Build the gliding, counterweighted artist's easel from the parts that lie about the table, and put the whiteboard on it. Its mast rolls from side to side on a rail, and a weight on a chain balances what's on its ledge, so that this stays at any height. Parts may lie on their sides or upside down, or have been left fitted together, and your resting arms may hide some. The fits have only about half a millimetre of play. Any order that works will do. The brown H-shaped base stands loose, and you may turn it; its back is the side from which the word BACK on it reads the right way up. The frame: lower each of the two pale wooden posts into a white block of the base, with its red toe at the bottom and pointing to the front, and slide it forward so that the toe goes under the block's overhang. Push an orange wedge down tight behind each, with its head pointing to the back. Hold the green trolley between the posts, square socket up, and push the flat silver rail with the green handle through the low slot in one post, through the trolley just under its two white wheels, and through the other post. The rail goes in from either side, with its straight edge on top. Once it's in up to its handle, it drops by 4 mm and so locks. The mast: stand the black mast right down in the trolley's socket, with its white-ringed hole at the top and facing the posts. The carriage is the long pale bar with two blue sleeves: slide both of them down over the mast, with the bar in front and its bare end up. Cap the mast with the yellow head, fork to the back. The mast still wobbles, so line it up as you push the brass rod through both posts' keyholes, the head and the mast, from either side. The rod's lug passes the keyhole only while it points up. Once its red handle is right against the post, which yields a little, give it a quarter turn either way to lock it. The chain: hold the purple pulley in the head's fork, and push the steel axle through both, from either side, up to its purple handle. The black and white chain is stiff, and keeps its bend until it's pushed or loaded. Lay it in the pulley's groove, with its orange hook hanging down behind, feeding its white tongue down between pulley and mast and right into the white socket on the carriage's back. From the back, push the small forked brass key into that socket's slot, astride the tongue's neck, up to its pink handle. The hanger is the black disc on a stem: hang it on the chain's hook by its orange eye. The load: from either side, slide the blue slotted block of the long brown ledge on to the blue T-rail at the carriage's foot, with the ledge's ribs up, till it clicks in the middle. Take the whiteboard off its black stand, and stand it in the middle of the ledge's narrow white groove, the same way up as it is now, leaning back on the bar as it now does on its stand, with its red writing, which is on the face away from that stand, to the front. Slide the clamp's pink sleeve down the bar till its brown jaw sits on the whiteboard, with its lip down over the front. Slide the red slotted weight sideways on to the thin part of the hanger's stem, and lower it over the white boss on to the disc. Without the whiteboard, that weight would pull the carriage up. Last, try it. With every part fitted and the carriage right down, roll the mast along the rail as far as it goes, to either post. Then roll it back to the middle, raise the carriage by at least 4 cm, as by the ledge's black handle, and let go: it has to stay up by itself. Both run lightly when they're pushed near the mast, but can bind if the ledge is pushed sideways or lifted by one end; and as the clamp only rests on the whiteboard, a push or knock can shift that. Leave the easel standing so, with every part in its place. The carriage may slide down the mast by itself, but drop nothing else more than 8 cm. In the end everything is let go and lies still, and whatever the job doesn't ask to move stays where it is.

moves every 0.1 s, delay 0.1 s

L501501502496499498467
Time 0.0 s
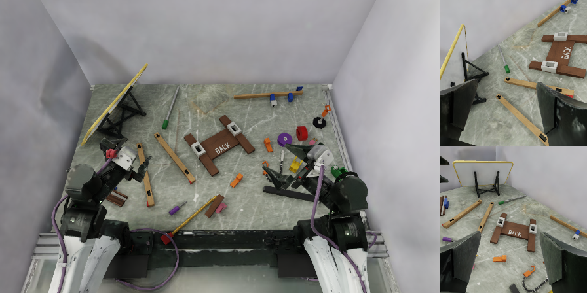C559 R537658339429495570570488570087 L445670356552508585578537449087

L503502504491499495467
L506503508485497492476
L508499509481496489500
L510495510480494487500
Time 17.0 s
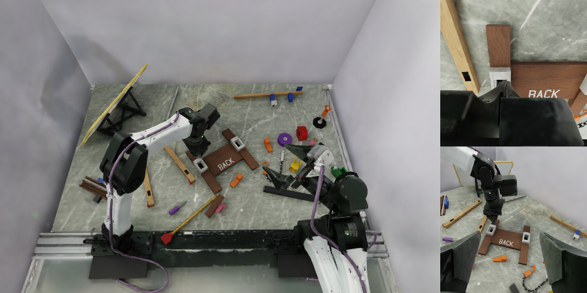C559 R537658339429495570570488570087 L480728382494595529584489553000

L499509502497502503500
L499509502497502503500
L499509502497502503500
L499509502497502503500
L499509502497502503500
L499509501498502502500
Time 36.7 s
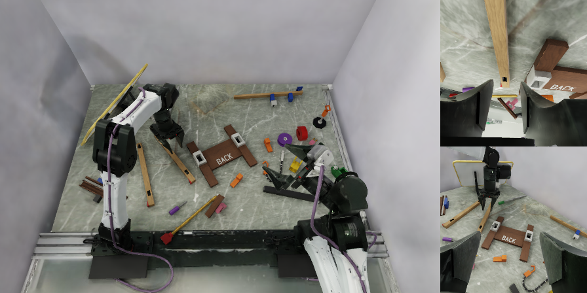C559 R537658339429495570570488570087 L457728386511599491579496561040

L503505485492502492500
L505507484493502493500
L505510485493502494500
L505510488495501494500
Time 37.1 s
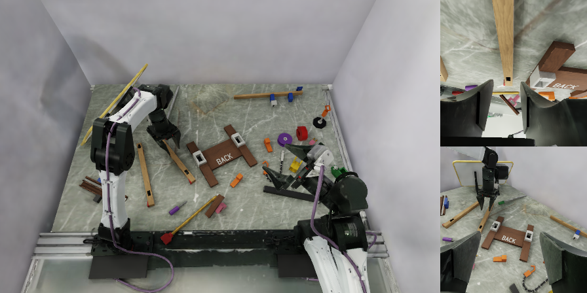C559 R537658339429495570570488570087 L455729384514598487579496561040

L506510490496501494500
L506508491496501494500
L506504492497501494500
L506502493497501495500
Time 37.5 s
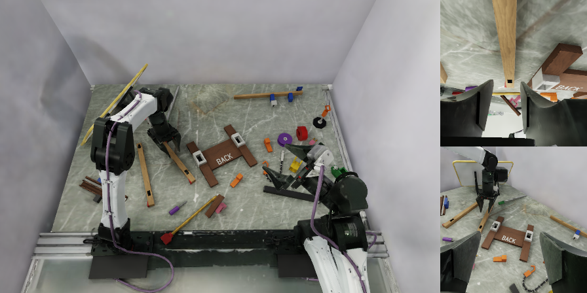C559 R537658339429495570570488570087 L456732384516598486579496561040

L505502492497501495500
L505501491496501496500
L505501491496501496500
L505501491496501496500
L505501491496501496500
L505501491496501496500
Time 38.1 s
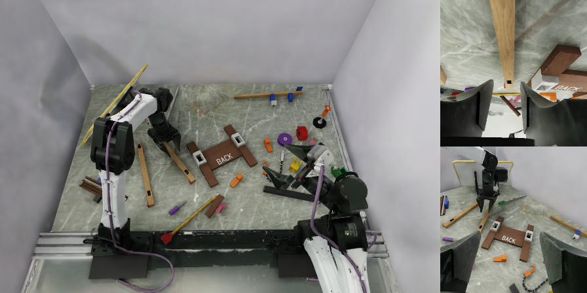C559 R537658339429495570570488570087 L456732384516598486579495561040

L505501492497501496500
L503501493497500497500
L502500496
L501499498
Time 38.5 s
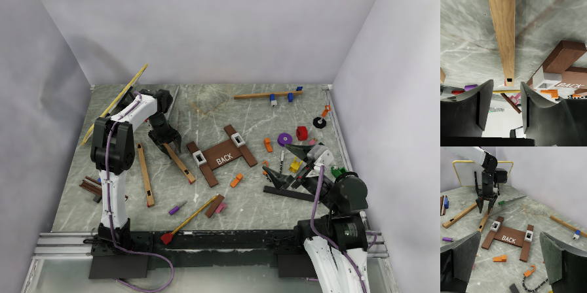C559 R537658339429495570570488570087 L457732382519597484579494560040

hold
hold
hold
hold
hold
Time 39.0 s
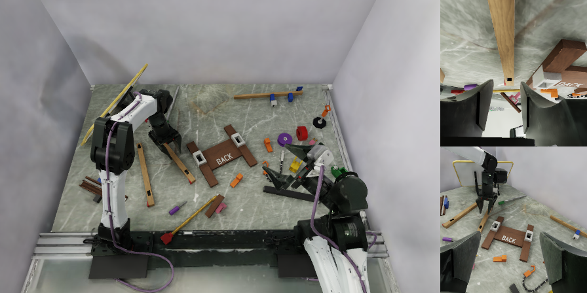C559 R537658339429495570570488570087 L457733382520597483579494561040

hold
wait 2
L502505499
L503512498
L504517498
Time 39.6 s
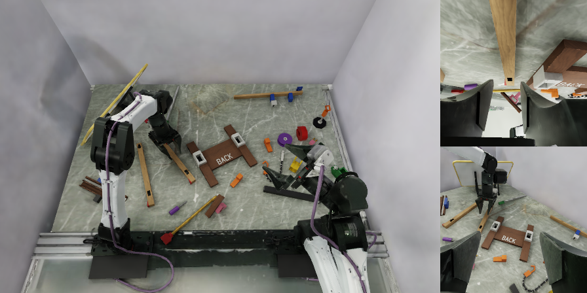C559 R537658339429495570570488570087 L457734381520596482579495561040

L505517500
L505513503
L505512503
L505512503
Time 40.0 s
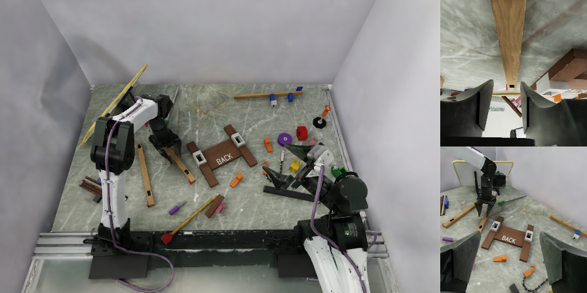C559 R537658339429495570570488570087 L457737380520596482579495561040

L506513501
L506513501
L507513500
L507513500
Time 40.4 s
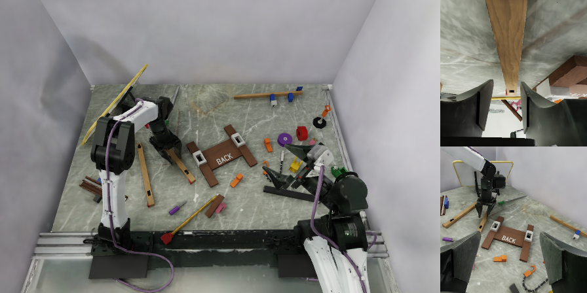C559 R537658339429495570570488570087 L457740380520596483579494561040

L507510500
L507507501
L506505502
L506504501
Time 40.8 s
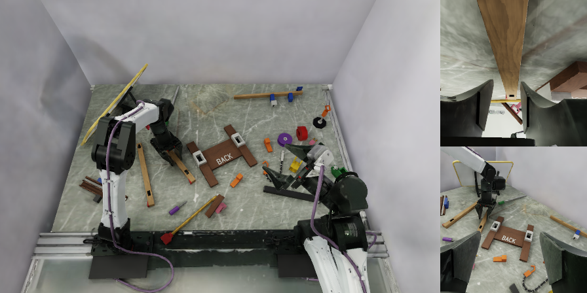C559 R537658339429495570570488570087 L457742380520596483579494560040

L506504501
L505504500
L505504500
L505504500
L505503500
L505503500
L505503500
L504502500
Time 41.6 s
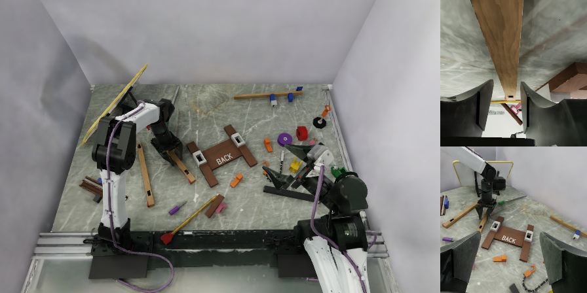C559 R537658339429495570570488570087 L458742380520597483579494560040

L504502501
L504502500
L503502500
L503502501
L503502500
L503502500
L503502500
L503502500
L503502500
L503502500
L502501500
hold
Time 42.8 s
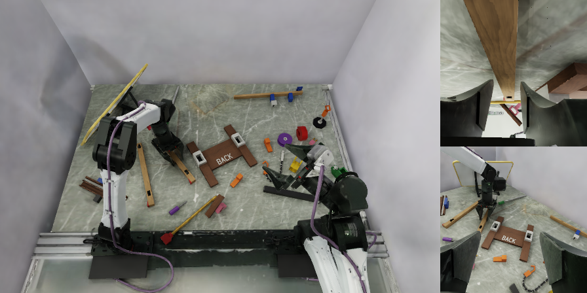C559 R537658339429495570570488570087 L459743380520597483579494561040

hold
hold
L500500501500500500460
L500500501500500500460
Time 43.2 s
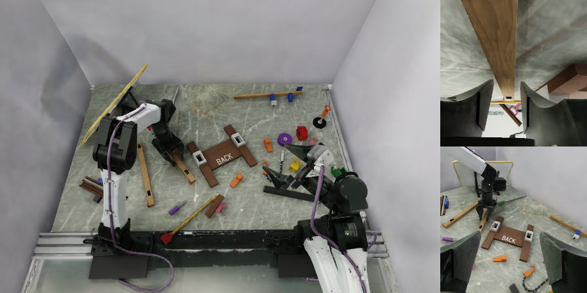C559 R537658339429495570570488570087 L459743380520597483579494561026

L500500501500500500474
L500500501500500500481
L500500501500500500481
L500500501500500500481
R499502503496500501460 L500486501
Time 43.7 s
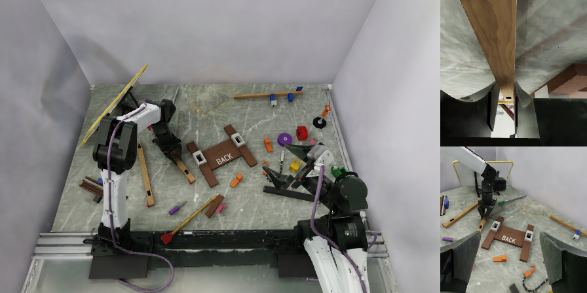C559 R537658339429495570570488570087 L459743380520597483579494561020

R498505506491500502460 L500472500
R497508511484501504462 L505461504506505497490
R497511514478501506489 L510454508512509494490
R497511515475502507493 L514454510517513491490
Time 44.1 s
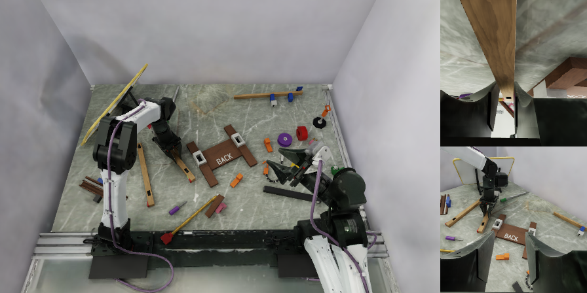C559 R536660342428501570569496572039 L459740381520597484580493560020

R497513515473503508500 L518452513522517489490
R496513513472504508500 L520454517525519487490
R495514513472504507500 L521458519527519487490
R495514511472504507500 L521462520528520487490
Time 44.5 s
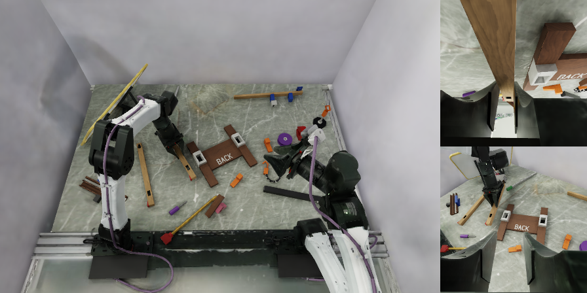C559 R535664348429516569571519568039 L465730383527596495586478546020

R495515511473505506500 L520464518528520488490
R495515510473506506500 L520464517528520488490
R494514508474506506500 L521463518529520488490
R495513508474506506500 L522461519530520488490
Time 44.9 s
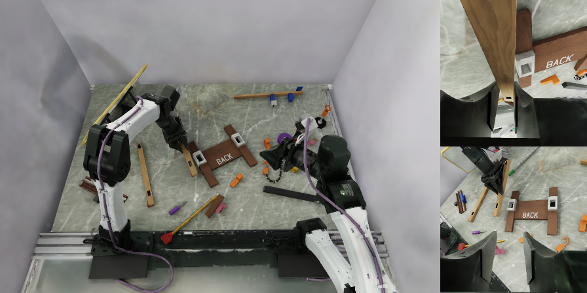C559 R533670353432532566572539557039 L470724387535593509590464526020

R495514509474507505500 L522459519531520488490
R494515508473507504500 L522457519532520489490
R493516508473507504500 L522455518532520489490
R493517507473508503500 L523453518533520489490
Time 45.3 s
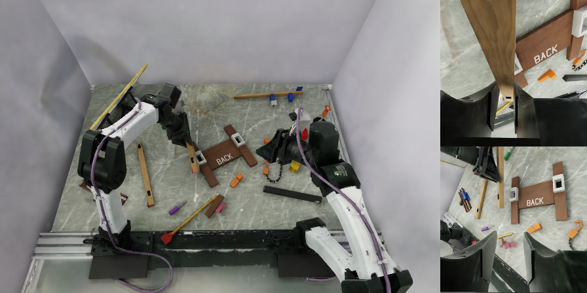C559 R532676357434547559574554539039 L476717390544587521589454503020

R494517506474509503500 L523452517533520489490
R493517505474509502500 L523452516534520489490
R494517504474510501500 L523450515535520489490
R494517504475510500500 L523449514535520490490
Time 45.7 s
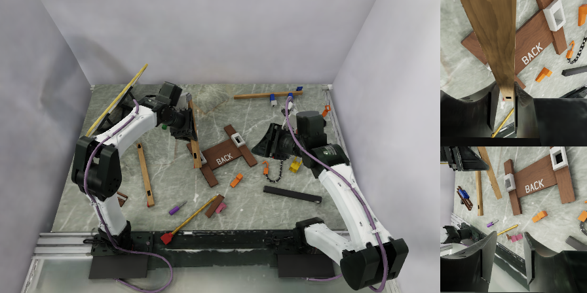C559 R530684361438562549576563517039 L482710391554579530584451478020

R494518504475510500500 L523447513536519490490
R494521502474511499500 L523445512537519490490
R494521502474511498500 L523445510537519490490
R493521501474511497500 L523444509537519490490
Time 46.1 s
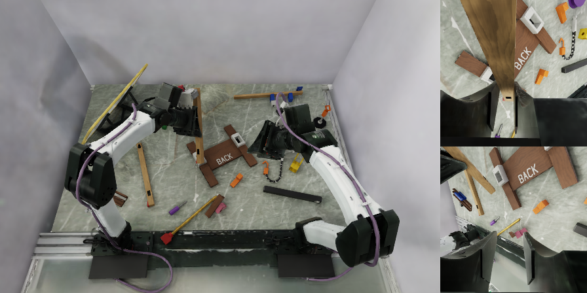C559 R528692364444574537578562493039 L487702391563569537577455455020

R494521500474512496500 L523443509538518489490
R495522499475512495500 L522444506538518489490
R495523498475512494500 L521443504539518490490
R496525497475513493500 L521443502539518490490
